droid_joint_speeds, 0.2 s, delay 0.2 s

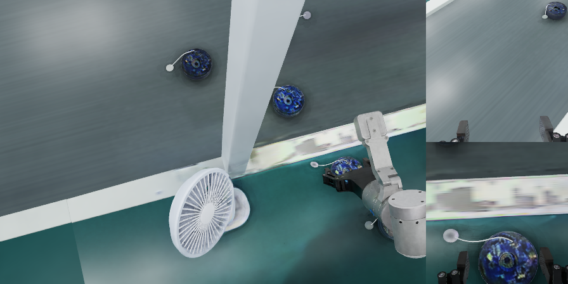R joints 5 64 -45 -119 78 36 -34, 342 -223 50, 46 16 -87, 32 -95 0, 70. L joints 44 20 -58 -118 -14 27 -68, 259 425 210, 74 -32 -58, -40 -92 -1, 71. Camera 154 24 1054, 22 2 -98, 7 -100 0

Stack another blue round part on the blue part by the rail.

[0.34, -0.51, -0.07, 0.27, 0.06, 0.32, -0.24, 0.00, 0.00, 0.00, 0.00, 0.00, 0.00, 0.00, 0.00, 0.00]
